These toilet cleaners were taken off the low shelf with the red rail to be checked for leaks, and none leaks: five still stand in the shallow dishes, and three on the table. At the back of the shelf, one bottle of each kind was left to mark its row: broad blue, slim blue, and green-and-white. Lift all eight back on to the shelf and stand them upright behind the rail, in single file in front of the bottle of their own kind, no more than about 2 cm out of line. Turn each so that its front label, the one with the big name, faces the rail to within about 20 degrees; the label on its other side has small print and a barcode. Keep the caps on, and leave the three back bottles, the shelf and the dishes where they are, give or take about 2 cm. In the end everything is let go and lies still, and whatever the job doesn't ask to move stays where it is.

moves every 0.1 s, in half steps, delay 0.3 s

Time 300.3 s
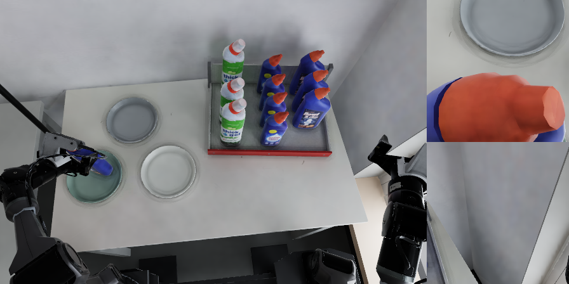C568 R605659311540546579589501454093 L403706328522574564595498468093

L506514500
L504514500
L504514498
L504510498
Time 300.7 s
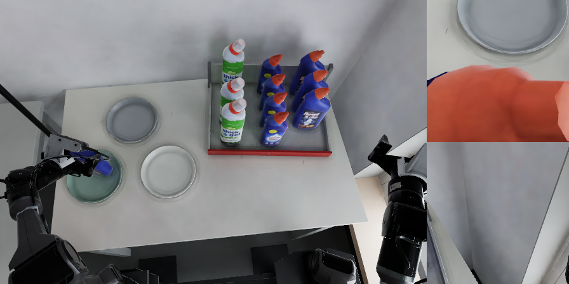C568 R605659311540546579589501454093 L403709328522574564595499469093

L502504498
hold
L504496498
L504496498
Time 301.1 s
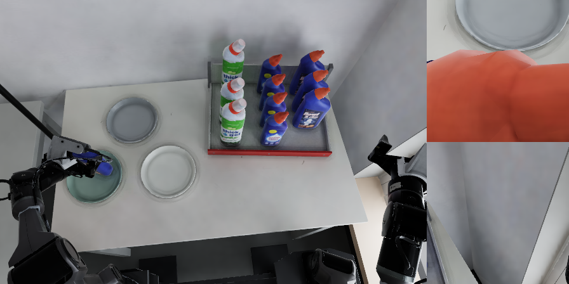C568 R605659311540546579589501454093 L403712328522574564595499469093

L504496498
L502498498
L502498498
L502496498
L502498498
hold
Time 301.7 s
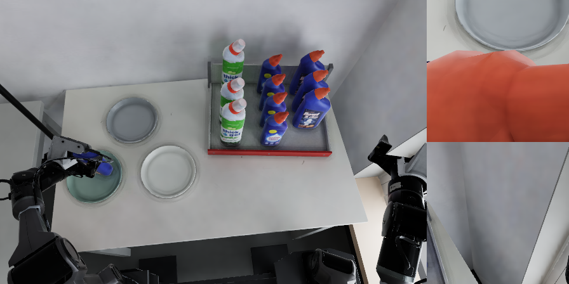C568 R605659311540546579589501454093 L404712328522574564595499468093

hold
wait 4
L502500500500500500472
L502500500500500500472
L500500500500500500476
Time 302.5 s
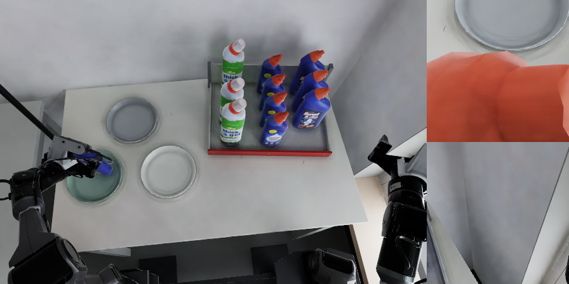C568 R605659311540546579589501454093 L404712328522574564595500468093

L500500500500500500476
L500500500500500500476
L500484500
L500468502
L500446502
L500426506504500498490
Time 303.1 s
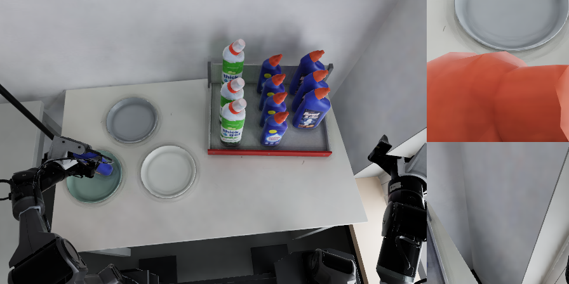C568 R605659311540546579589501454093 L404712328522574564595500467090

L497418512510498499490
L497418518514498501490
L491436517514496503490
L489452515512494503490
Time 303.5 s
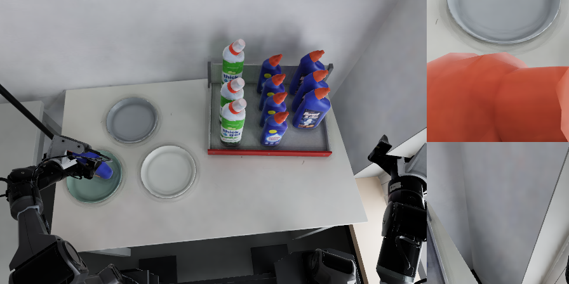C568 R605659311540546579589501454093 L405710326524577560594498466090

L487460515512494503490
L489460517512494501490
L489460517512494501490
L489460517512494503490
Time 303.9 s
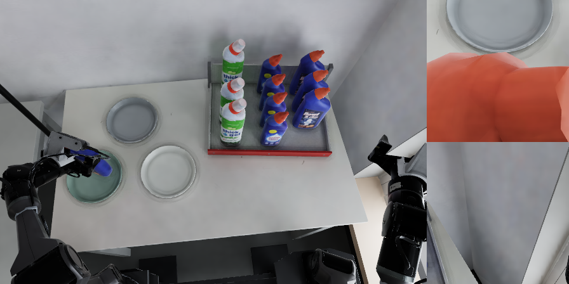C568 R605659311540546579589501454093 L405705326524576560594498465090

L489466515510496503490
L493476511508496501490
L495488508
L500494504
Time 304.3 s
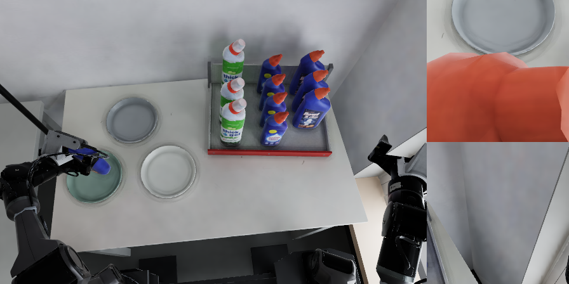C568 R605659311540546579589501454093 L405704327523575561594499465090

hold
hold
hold
L522496500500494500490
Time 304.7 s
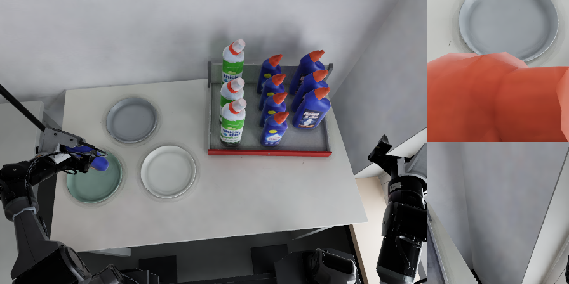C568 R605659311540546579589501454093 L404701328522574564594500467090

L544490498500490500490
L569488496500486500490
L583492493498486500490
L563498493496488500490
L559498493496488502490
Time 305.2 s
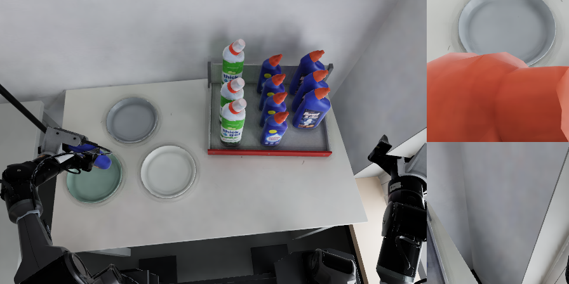C568 R605659311540546579589501454093 L406699329521573566595500470090

L559496495498488504490
L536498499500488506490
L538498501502490506490
L540496503501490508490
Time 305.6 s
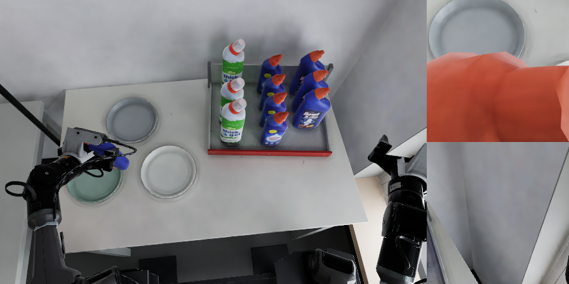C568 R605659311540546579589501454093 L422696327520573565597496475090

L546492508503490510490
L550490508503492510490
L547486512507494513490
L545478518511494513490
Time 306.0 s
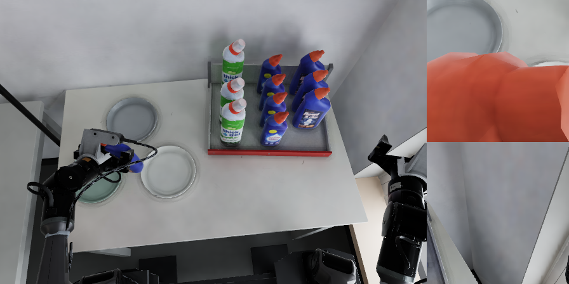C568 R605659311540546579589501454093 L432695325519574564597494477090

L546472524515496513490
L548468528519496514490
L552466530521498512490
L556466531521498512490
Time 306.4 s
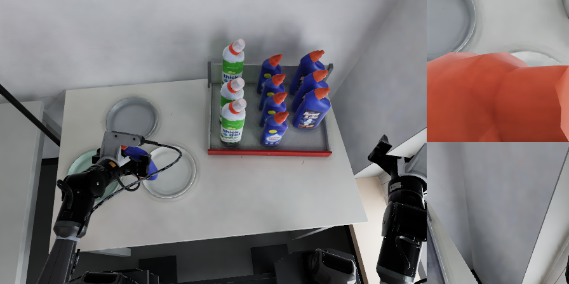C568 R605659311540546579589501454093 L445696321518579558598492480090

L562468533521500512490
L568474532519502512490
L574480532519502512490
L582482531519502512490
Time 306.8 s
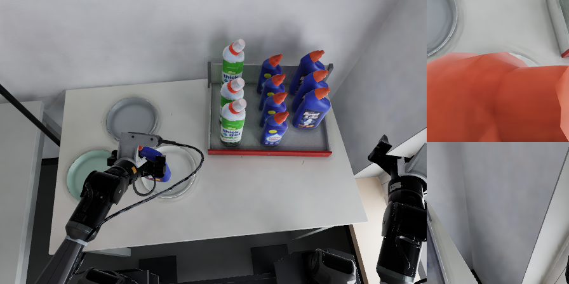C568 R605659311540546579589501454093 L455694319516580558598493483090

L558480533521504512490
L560484531521502510490
L568486530521502512490
L562488531523502512490
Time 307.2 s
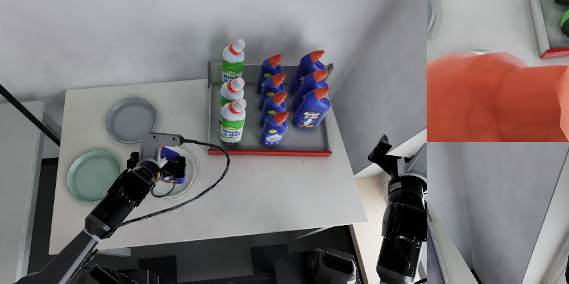C568 R605659311540546579589501454093 L467694318513581557599493488090

L570492530523502512490
L574496528523500512490
L570496528523500512490
L572500526525498512490
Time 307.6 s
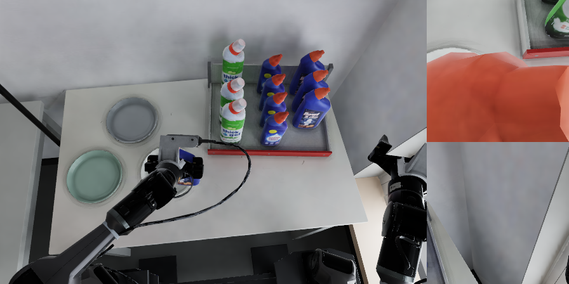C568 R605659311540546579589501454093 L477696317509582556600493493090

L572502526525496512490
L576502524525494512490
L576504524525494512490
L568500526527494514490
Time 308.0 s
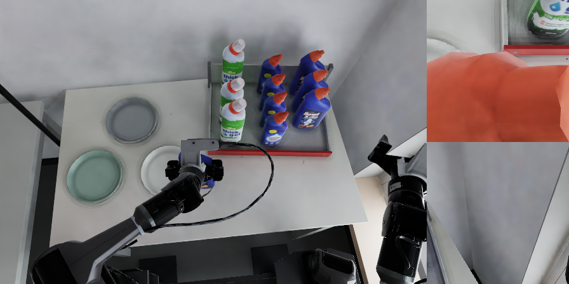C568 R605659311540546579589501454093 L489700316505583556600494500090

L546490530527498514490
L519476534529504514490
L499466538529508514490
L491460541529510514490
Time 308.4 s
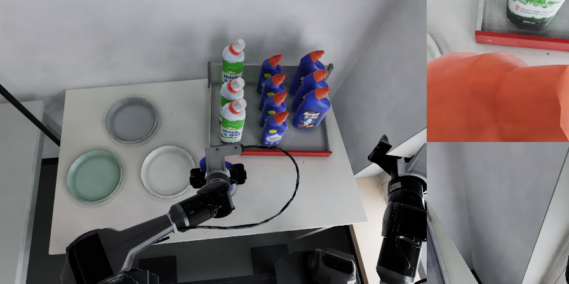C568 R605659311540546579589501454093 L501706314500584555599494509090

L491460541529510514490
L491460539529510514490
L491462539529512514490
L491464537529510512490
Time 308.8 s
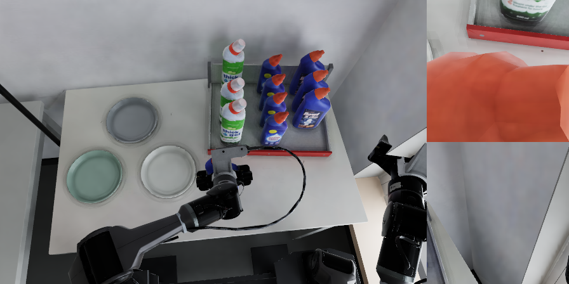C568 R605659311540546579589501454093 L504708313498584554599495512090

L493468534525510512490
L494472528521508510490
L494478524517506507490
L494498520513506507490
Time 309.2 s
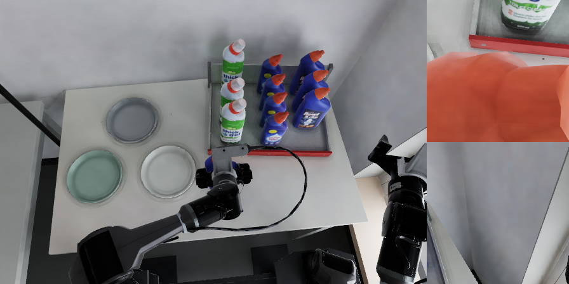C568 R605659311540546579589501454093 L504706315497581558599497510090

L495516514510504505490
L497520508506502502490
L498524506
L497522508
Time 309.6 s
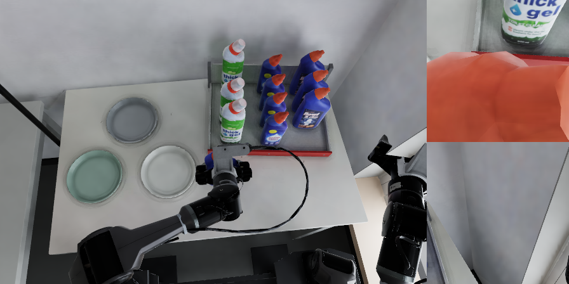C568 R605659311540546579589501454093 L503705317496578563600499508090

L499524508
L498524506
L498520506
L496520506
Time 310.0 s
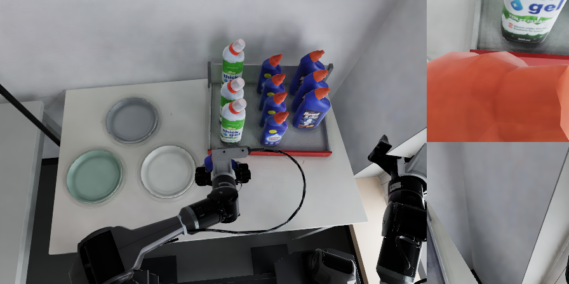C568 R605659311540546579589501454093 L503708317497577564600498507090

L495520508
L496520506502500506490
L496516506502500506490
L494510505
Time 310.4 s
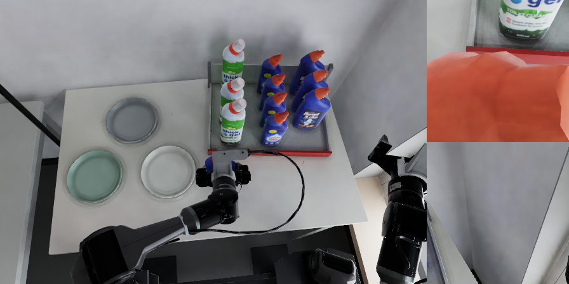C568 R605659311540546579589501454093 L504711317498577564600498507090

L494506505
L493504507
L493502507
L494502505
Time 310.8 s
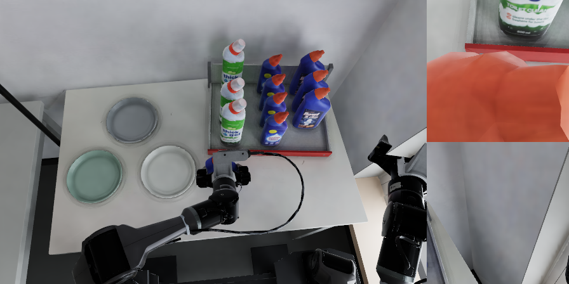C568 R605659311540546579589501454093 L504713317497577564600498506090

L494502505
L494502504
L494502504
L494502502
L496500502
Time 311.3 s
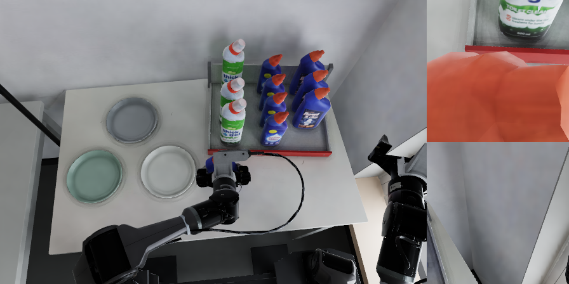C568 R605659311540546579589501454093 L504713318497576565600499506090

hold
hold
hold
hold
hold
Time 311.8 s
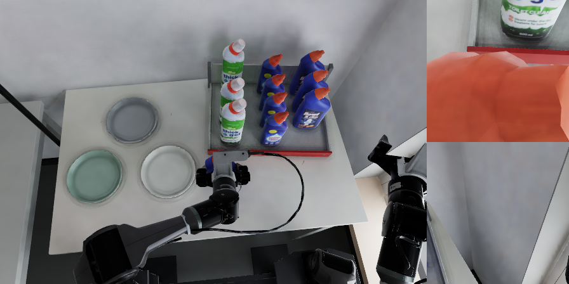C568 R605659311540546579589501454093 L503713318496576565600500506090

hold
L500500500500500500514
L500500500500500500505
hold
L498508496
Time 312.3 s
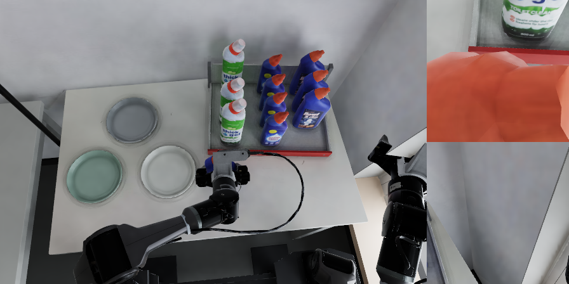C568 R605659311540546579589501454093 L503713318496576565600500506090

L500516494
L500516494
R484508503496494502500 L501504492
R467514505494490504500 L500494494
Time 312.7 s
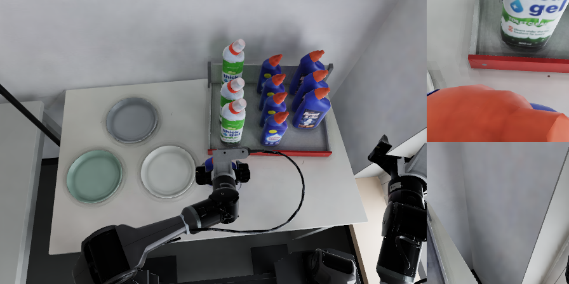C568 R605659311540546579589501454093 L503711319496575566600499506093

R445524506490482505500 L496474494
R433532505486480505500 L493454493498502498500
R427538504484478505500 L487444487
R428538500484480505500 L486444481
R430538500486482505500 L489458461
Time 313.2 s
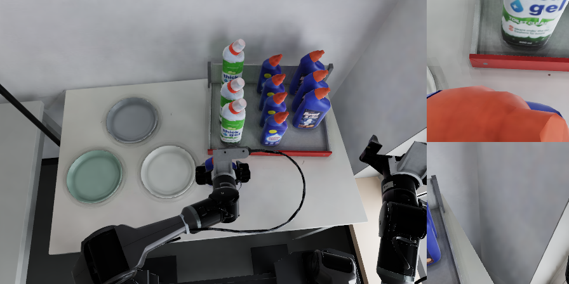C568 R599661313533549581592501462093 L503709319496575566600500506093

R432538498486482503500 L497470442
R432540500486484503500 L501484434
R430540500484484503500 L497496436
R430542498484486503500 L477500460494502502500
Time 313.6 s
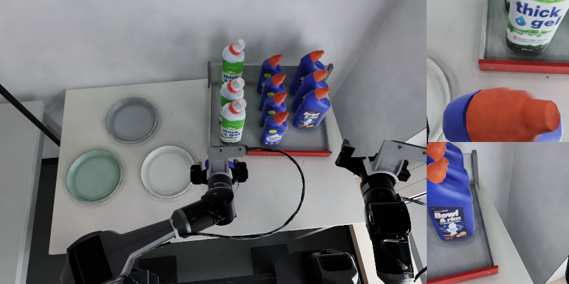C568 R585667314520556580597502475093 L501700316497575566600499505093

R430544498482486501500 L461496483494504504500
R454536496486492497500 L466498495494504504500
R456536494486494497500 L459496509492508503500
R448538492484494497500 L450494518492510503500
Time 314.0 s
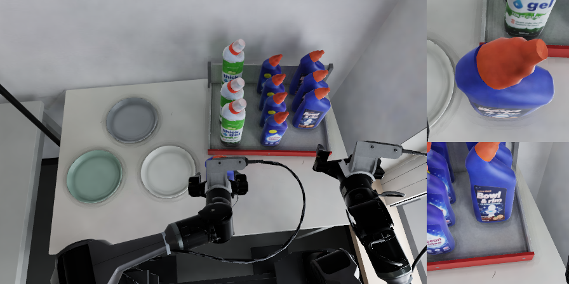C568 R571671314507561579599505487093 L500697307499575566600498504093

R456536492486494495500 L454496518492510503500
R455536488486494495500 L460496519494512502500
R451538486487494493500 L462498519494514500500
R455536484487496493500 L468498518494514500500
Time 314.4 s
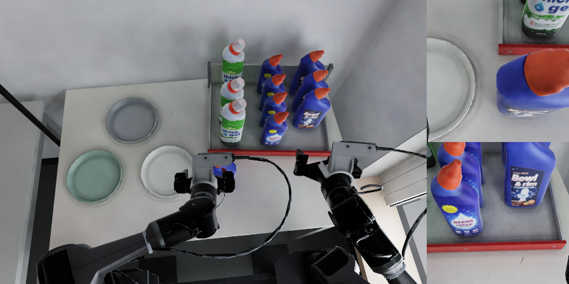C568 R560676313499566575600507495093 L491693309499577563600500502093

R453538484487498491500 L464496521496516498500
R451538482489498489500 L462494523498518496500
R451534482491498489500 L462494523500518494500
R451530484493500489500 L466492525502518494500
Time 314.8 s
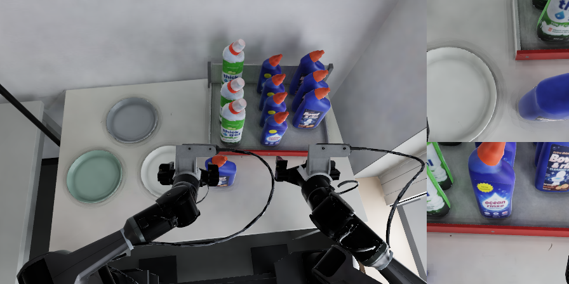C568 R548681311493571570600508502093 L482690312501579562600501498093

R449528484495500490500 L468492525504518494500
R447526484497502488500 L470490528507518493500
R447524484499502488500 L471488530509516493500
R449524486503502488500 L473488532511514493500
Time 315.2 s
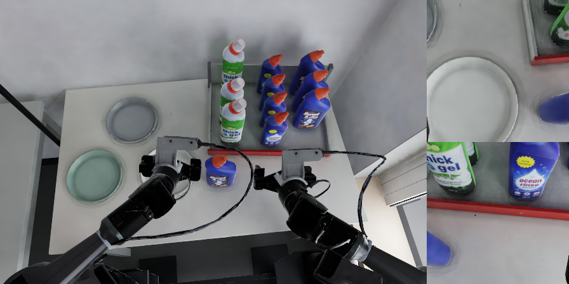C568 R535688308489576564599508507093 L472687316505578562600501491093

R451522486505504488500 L473486532511514491500
R451520486507504489500 L475486534513512491500
R449518486509504489500 L475484536515510489500
R453516488511502489500 L479482536517508489500
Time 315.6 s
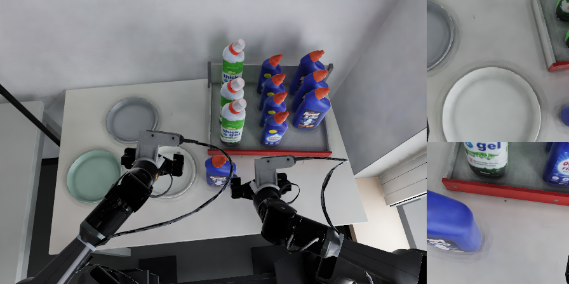C568 R523693305488578562599507511093 L464685319508577564599502486093

R478504496513504489500 L493486532515508489500
R490500499513506491500 L491484535515506487500
R494496502513506493500 L487482539517504485500
R496494502513506493500 L485480541519502486500
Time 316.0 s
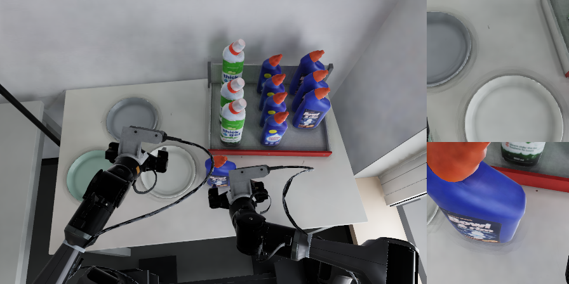C568 R509700300487578561599505515093 L454683322510574567598504482093

R502490504513506493500 L493480538519502486500
R515484509513508491500 L495480536517500485500
R525480514513508491500 L497480536517498485500
R531478515513508491500 L499480536517498485500
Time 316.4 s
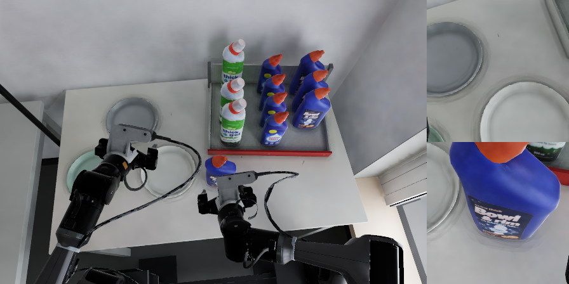C568 R502703297486577562599505516093 L448682324511571570598505480093

R533476515513508491500 L501480534517496485500
R533476515511510491500 L501480534515496485500
R535478517511510491500 L501480534515496485500
R533480515509510493500 L499480534517496485500
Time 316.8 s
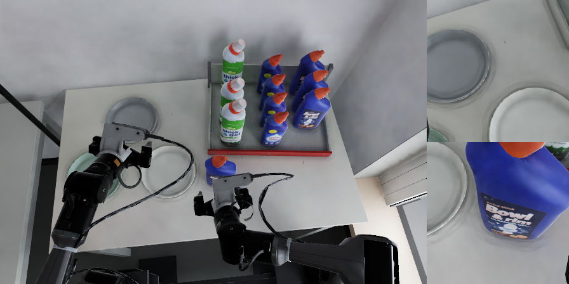C568 R500703297485577562598505517093 L445681325511569572598505479093

R527484510506508495500 L505480535515496485500
R522488506504506496500 L508482531515496485500
R514494503 L512484529513496485500
R508498501 L512484529513496485500
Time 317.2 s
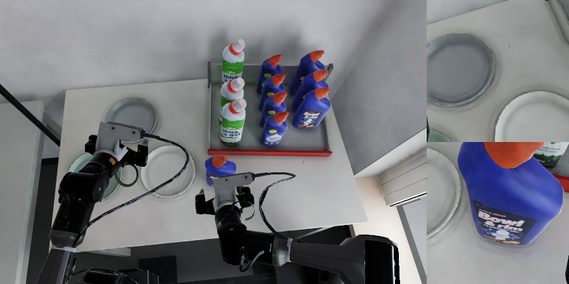C568 R502702298488575565599502516093 L443680326511567573598506480093

R504502500 L512484529511496485500
L512484529511496485500
L512486527511496487500
L508490523509498491500
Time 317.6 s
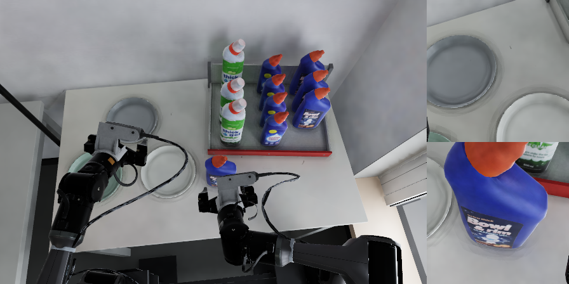C568 R504700299490574566599501514093 L443680327512566574598505480093

L505492516506498495500
L503496508
L500496504
hold
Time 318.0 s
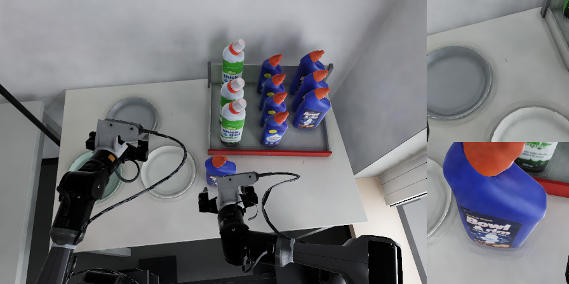C568 R504700299490574566599501514093 L444678330514563577598501481093

hold
hold
R495500514
R490500527500496500500
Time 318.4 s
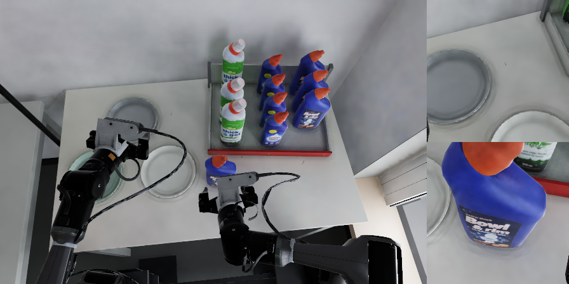C568 R504701299490574566599501514093 L445678330514562577598500482093

R486500547500494500500
R481502563500492500500
R480508571500490500500
R480512571502490500500
R485522559502492500500
R486528547502494500500
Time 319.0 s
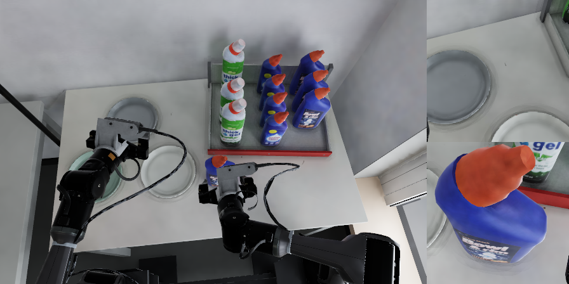C568 R504701306490574566599501515093 L445678330514562578598500482093

R490522529
R493526517
R495528510
R495528508
